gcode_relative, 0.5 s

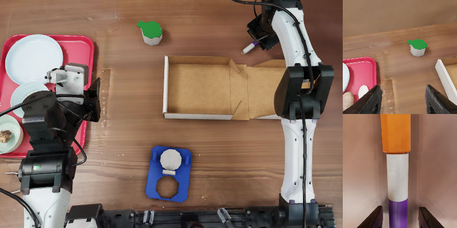R 559 -254 16, 19 -7 -98, -80 -59 -11, 32. L 319 231 268, 88 -18 -44, -20 -98 0, 41. Camera 45 44 905, 29 0 -96, -2 -100 -1

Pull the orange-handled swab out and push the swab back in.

T1 G91 G1 X0.1 Y-0.1 Z0.2 A0.0 B0.0 C0.0 S32.5
T2 G91 G1 X-0.1 Y0.3 Z-0.1 A-0.1 B0.0 C0.0 S35.5
